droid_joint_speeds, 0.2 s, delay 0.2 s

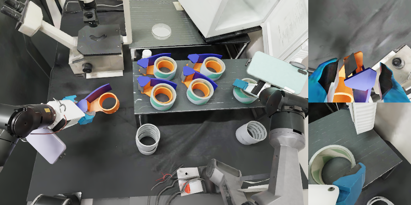R joints -30 56 -49 -3 42 144, 268 -458 185, 54 -46 -71, -64 -76 0, 95. L joints -13 64 -58 4 61 -10, 302 173 141, 48 -14 -86, 71 64 30, 55. Camera -3 5 714, 45 -14 -88, -18 -98 7

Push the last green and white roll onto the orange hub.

[0.04, 0.02, -0.45, -0.02, 0.43, 0.02, 0.55, 0.00, 0.00, 0.00, 0.00, 0.00, 0.00, 0.82]
